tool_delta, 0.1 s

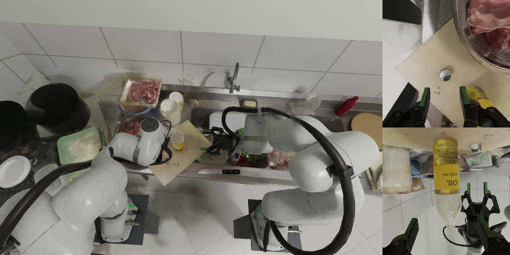R 42 1005 444, -95 26 18, -19 0 -98, 91. L -172 1042 381, -3 100 2, -8 -2 100, 50. Camera 1473, -1 89 46, 100 1 0

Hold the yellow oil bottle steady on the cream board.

R500500500500500500500 L493491479502496503499
